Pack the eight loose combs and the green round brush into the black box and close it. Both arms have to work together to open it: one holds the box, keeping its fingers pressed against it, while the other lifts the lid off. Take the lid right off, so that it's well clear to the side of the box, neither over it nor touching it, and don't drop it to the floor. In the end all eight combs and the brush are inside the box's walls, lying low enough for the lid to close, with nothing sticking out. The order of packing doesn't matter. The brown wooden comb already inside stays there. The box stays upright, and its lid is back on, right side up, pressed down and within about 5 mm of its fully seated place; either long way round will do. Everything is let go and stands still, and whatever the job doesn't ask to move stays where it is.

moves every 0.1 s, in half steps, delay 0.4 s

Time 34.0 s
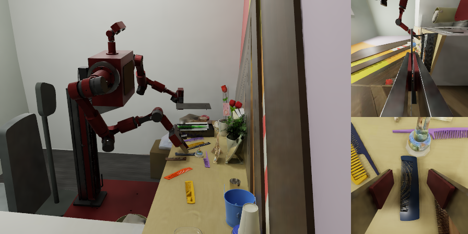C520 R519712686558582499497501400052e404681675 L513684832504501400500600501002e437659893

R500506500
R500506500
R500506500
R500506502
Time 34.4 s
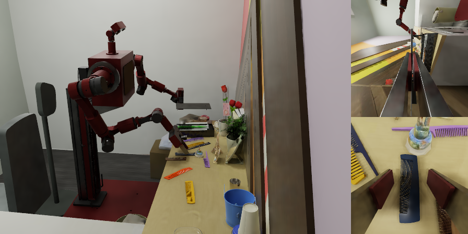C520 R519714686558582499497501400052e404682674 L513684832504501400500600501002e437659893

R500504500
R500504500
R500506500
R500508500
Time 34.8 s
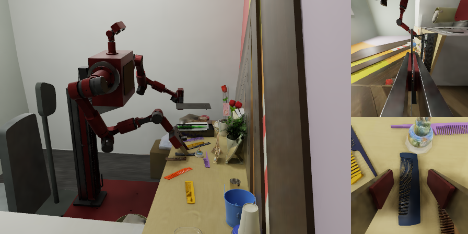C520 R519715686558582499497501400052e404682674 L513684832504501400500600501002e437659893

R500506500
R500506500
R500506500
R500506500
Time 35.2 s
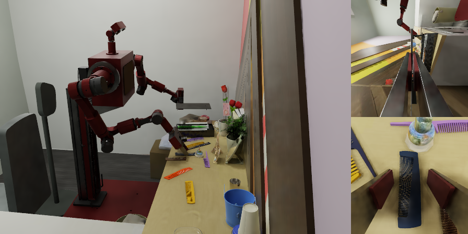C520 R518716686558582499497501400052e404682673 L513684832504501400500600501002e437659893

R500500500
R500500500
hold
hold
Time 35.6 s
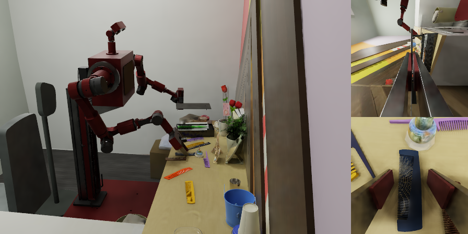C520 R519717686558581499497501400052e403682673 L513684832504501400500600501002e437659893

R500502500500500500470
R500504500500500500470
R500502500500500500488
R500500500500500500488
